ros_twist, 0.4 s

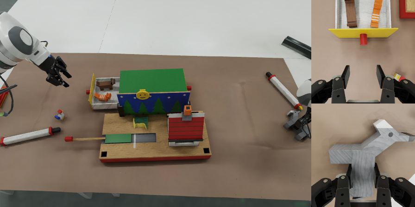R 460 -650 27, -1 0 -100, 49 -87 0, 35. L 600 421 128, 2 -36 -93, -100 -8 1, 55. Camera -2 -10 827, 57 2 -82, 4 -100 0

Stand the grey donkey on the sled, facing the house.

right_twist: {linear: {x: -0.004, y: 0.048, z: 0.141}, angular: {x: -0.02, y: 0.12, z: -0.27}}
right_gripper: {position: 0.000}
left_twist: {linear: {x: -0.054, y: -0.089, z: 0.081}, angular: {x: -0.17, y: 0.21, z: 0.47}}
left_gripper: {position: 0.054}
